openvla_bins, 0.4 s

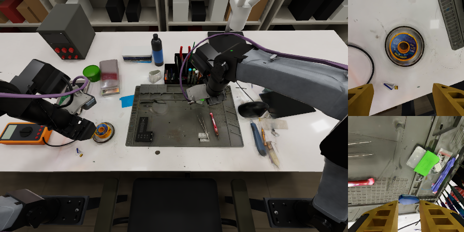R 145 -75 567, 8 19 98, -24 -95 21, 20. L -299 37 464, 8 32 94, 91 37 -20, 63. Camera 542, -1 -46 -89

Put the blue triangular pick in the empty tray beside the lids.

113 127 127 132 122 186 43 128 128 128 128 128 128 172
